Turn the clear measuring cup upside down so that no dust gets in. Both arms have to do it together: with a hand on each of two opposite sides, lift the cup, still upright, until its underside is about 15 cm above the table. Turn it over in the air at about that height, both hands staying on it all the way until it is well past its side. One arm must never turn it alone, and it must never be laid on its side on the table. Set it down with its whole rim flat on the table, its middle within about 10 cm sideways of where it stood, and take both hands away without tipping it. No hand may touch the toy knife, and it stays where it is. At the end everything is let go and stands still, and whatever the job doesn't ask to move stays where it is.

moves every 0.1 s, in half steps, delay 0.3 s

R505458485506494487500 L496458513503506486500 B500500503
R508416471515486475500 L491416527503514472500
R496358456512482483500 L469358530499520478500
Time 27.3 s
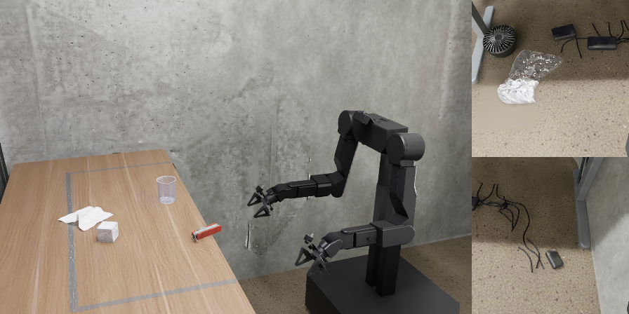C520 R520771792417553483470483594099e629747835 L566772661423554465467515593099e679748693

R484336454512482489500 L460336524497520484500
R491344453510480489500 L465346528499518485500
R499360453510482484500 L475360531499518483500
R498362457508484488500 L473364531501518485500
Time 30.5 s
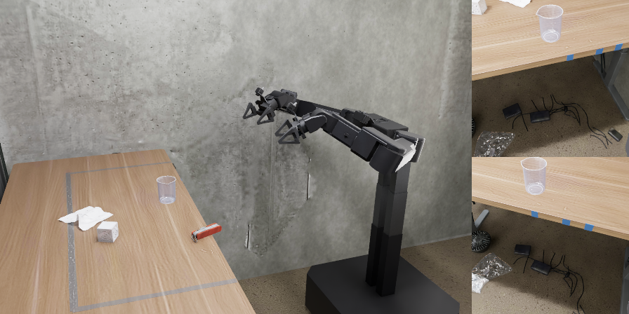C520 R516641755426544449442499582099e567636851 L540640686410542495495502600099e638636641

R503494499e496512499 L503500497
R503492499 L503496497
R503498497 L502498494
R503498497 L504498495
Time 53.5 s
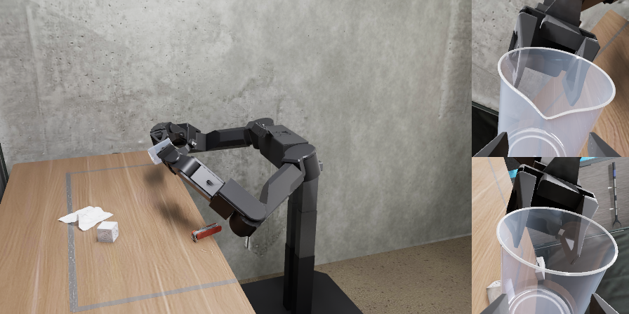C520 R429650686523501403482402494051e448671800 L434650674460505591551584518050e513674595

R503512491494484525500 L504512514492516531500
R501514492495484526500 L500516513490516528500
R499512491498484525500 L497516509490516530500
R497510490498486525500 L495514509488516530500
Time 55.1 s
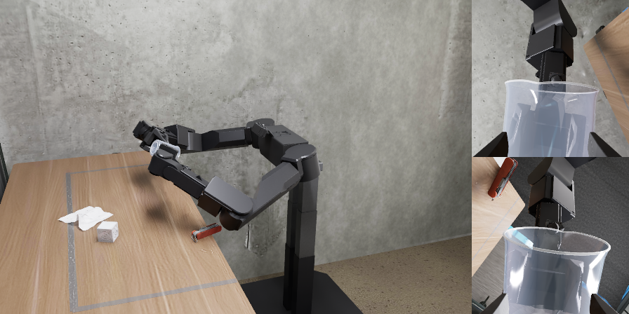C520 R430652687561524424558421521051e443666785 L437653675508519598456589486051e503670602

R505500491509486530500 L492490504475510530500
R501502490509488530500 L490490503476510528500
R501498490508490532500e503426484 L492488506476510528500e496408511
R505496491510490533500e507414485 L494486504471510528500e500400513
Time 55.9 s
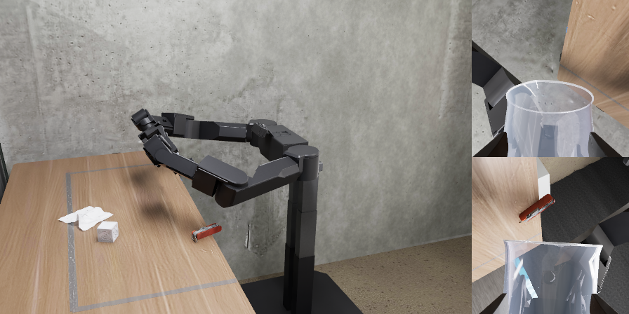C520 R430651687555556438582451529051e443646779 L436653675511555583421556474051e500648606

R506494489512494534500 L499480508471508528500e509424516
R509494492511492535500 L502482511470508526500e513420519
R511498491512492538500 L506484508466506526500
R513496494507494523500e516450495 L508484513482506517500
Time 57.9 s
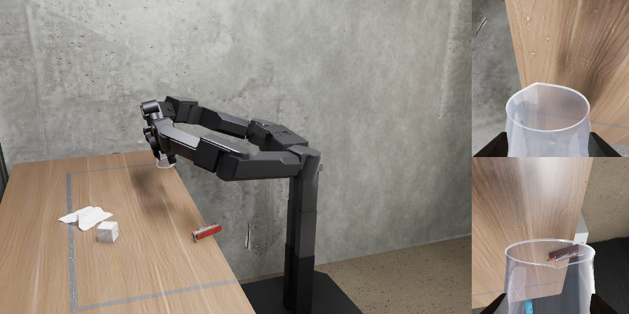C520 R429653686528584453594485530051e448627776 L434655673494584553407515465051e502629611

R518580498506494508500e503492499 L515572518492508504500e503488503
R520574498509494511500 L517564518487508506500
R516560497503494510500 L514552520494508506500
R516566497 L514562520499506502500
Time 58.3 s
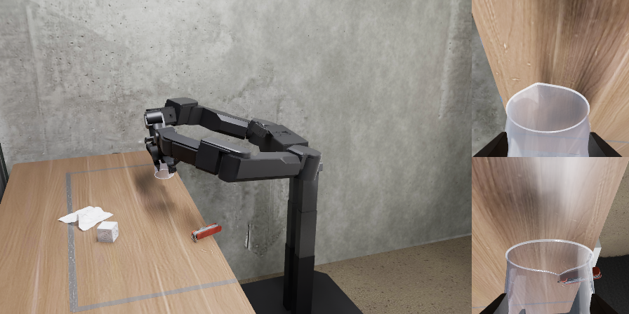C520 R428667686519588456595494530051e447628777 L433668673488589545407506464051e502629610

R518572498501496498500 L515566518502506501500
R520548498 L517544518503508499500
R518532498 L515528518504506499500
R514528496 L511524518506506502500
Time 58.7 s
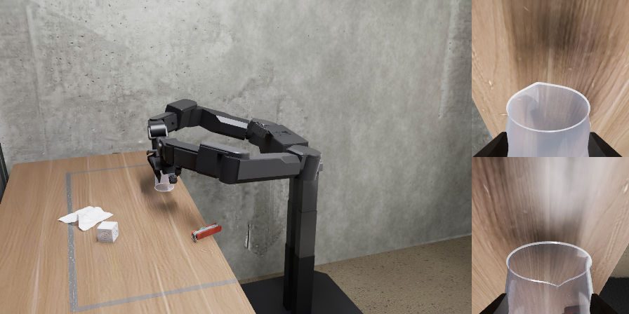C520 R428680686513591460595500530051e446630777 L432681672485592537406499465051e501631610

R516534497 L514532520507506498500
R518530498 L515530518507506498500
R516522497 L513520517506506500500
R516516497 L513514517506504500500
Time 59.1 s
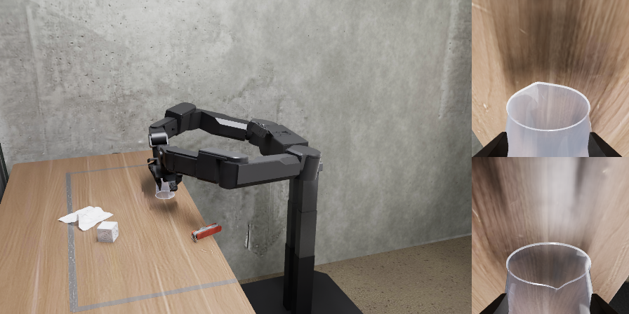C520 R428687686513591461595500530051e445634777 L433688672485592536406499465051e500634609

R516516497 L513514517506504500500
R516516497 L513514517506506500500
R514516496 L511514517504506499500
R514514496 L511512517504506499500
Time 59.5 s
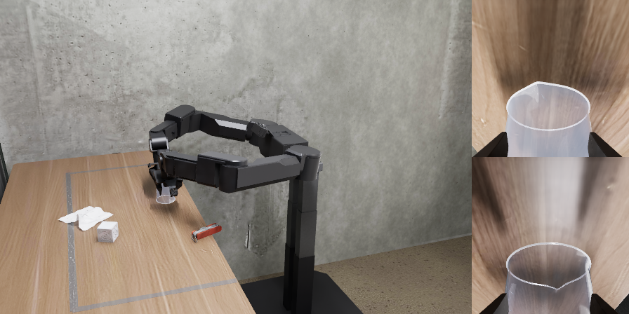C520 R428692686513591461595499530051e444636777 L433692673486592537406499465051e500637609

R514510496 L511510518506504500500
R516508497 L513508519506504500500
R516508497 L514508520504506499500
R516508497 L514508520505506497500
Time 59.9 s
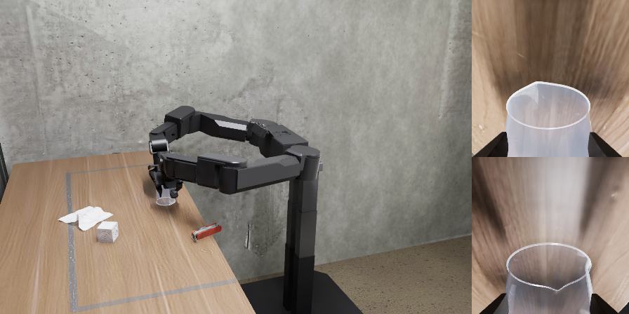C520 R428693686513591461595500531051e444637777 L433694672485592537406499465051e500638609

R516508497 L513508519504506499500
R516508497 L513508517504506499500
R516508497 L513508519505506497500
R516508497 L513508519505506497500
R516508497 L513508517504506499500
R516508497 L513508517504506499500
R516508497 L513508519505506497500
R516508497 L513508519505506497500
R516508497 L513508519504506499500
R516508497 L513508517504504499500
R508506507498496499529 L513504506505506497529
R501502517498496499529 L515502494505506497529
R488494540500500500517 L515496469503500499517
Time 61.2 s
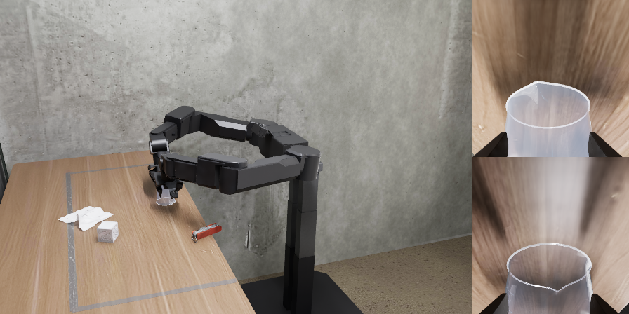C520 R428694686513591461595500531051e444638777 L433694673485592537406499465051e500638609

R475486555 L518490447
R464456581 L524460422
R461432590 L527432408504494501500
R456396580496506505500 L518396415503494505500
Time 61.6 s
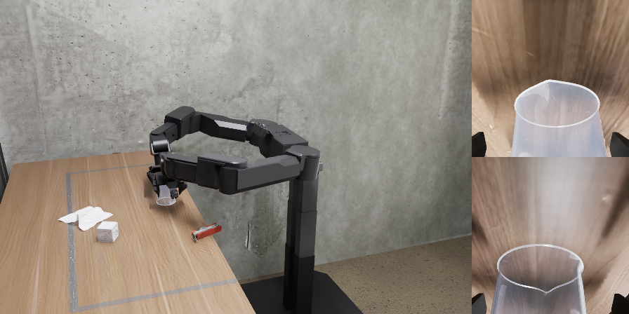C520 R430694688515591461594499534079e444637778 L435694673487591539405500470079e501638608

R460380567497508503500 L512376428502494507500
R464420543496510505500 L498418451499494508500
R469470528498510506500 L493466466501492504500
R482502523500508500500 L498494476502492501500
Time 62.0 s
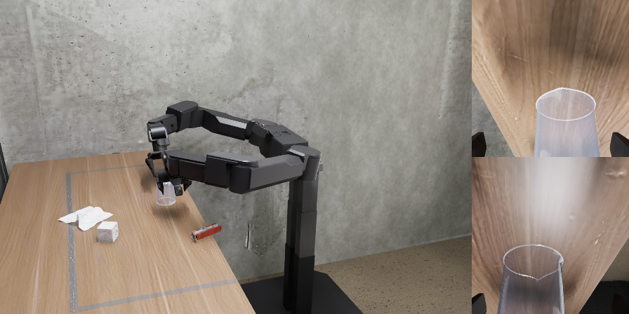C520 R427681701518590462593497537080e447633787 L441682660491591540404503471079e509634602

R484504522500506500500 L498496480504494501500
R485504520 L498496480502494501500
R483504520500506500500 L499498478502494501500
R485504518 L498496482
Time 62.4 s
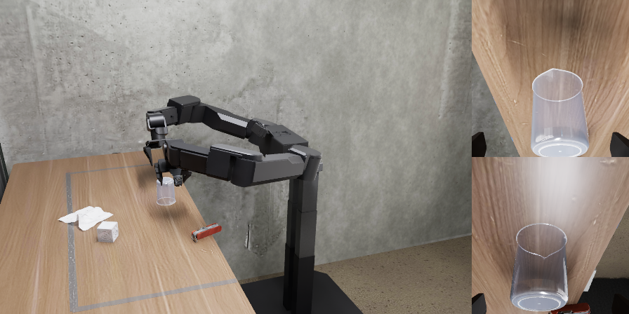C520 R425673702515590460594500535080e450628788 L441674658488591539404500470079e512629602

R492502510 L498496487
R496500505 L499498496
hold
hold
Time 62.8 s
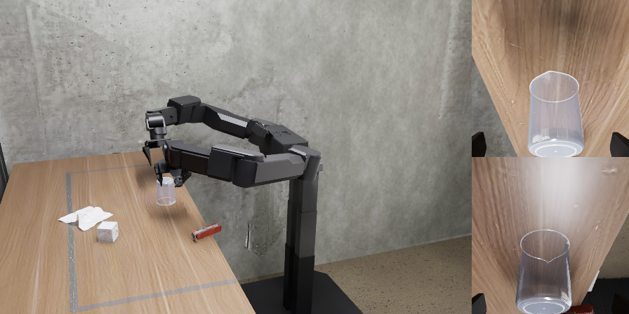C520 R423674704515590460594500533080e450628790 L441674656486591539405499468079e513629601

hold
hold
hold
hold
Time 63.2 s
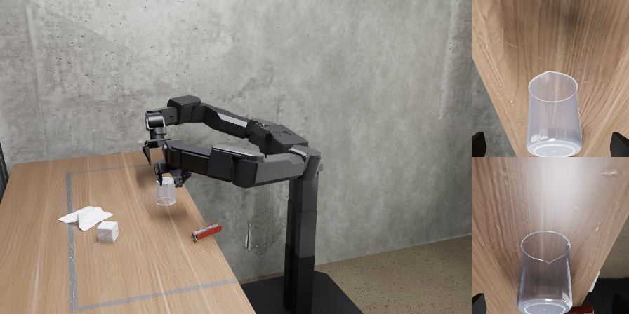C520 R423674705514590460594500533080e450628790 L441674655486591540405499468079e513629601

hold
hold
hold
hold
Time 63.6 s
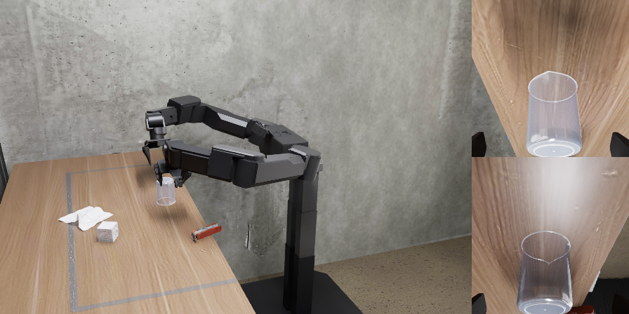C520 R423674705514590460594500533080e450629790 L441674655486591540405499468079e513629601

hold
hold
hold
hold
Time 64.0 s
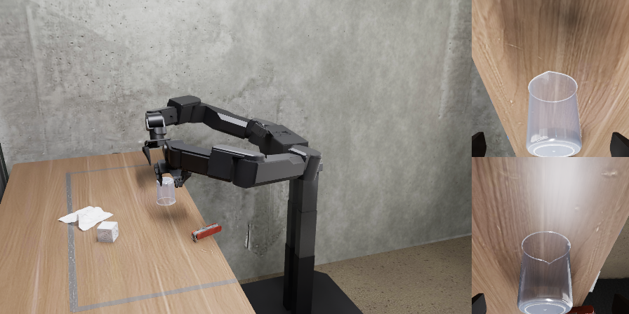C520 R423674705514590460594500533080e450629790 L441674655486591540405499468079e513629601

done
